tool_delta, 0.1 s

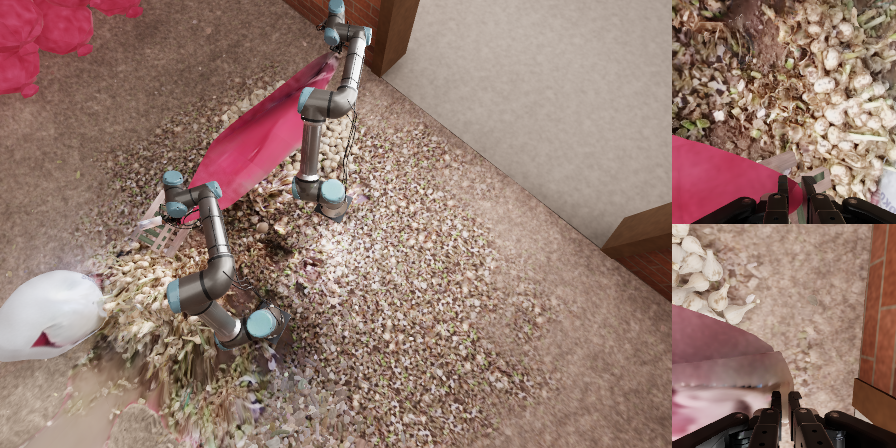R 19 1583 1406, 6 100 7, 62 -10 78, 9. L -762 1582 424, -30 88 -38, -55 -48 -68, 15. Camera 1927, 0 97 25, 100 0 0

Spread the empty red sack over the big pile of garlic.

R500500523505500500492 L501493522503500500485
